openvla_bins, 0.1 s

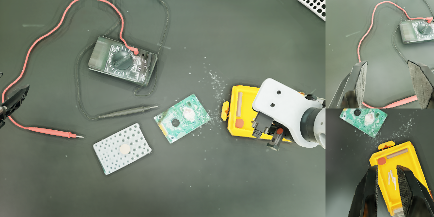R 161 15 614, -45 -9 89, 47 -87 15, 20. L -244 -43 598, 35 -56 75, 91 41 -11, 46. Camera 714, -2 -17 -98

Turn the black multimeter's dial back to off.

done
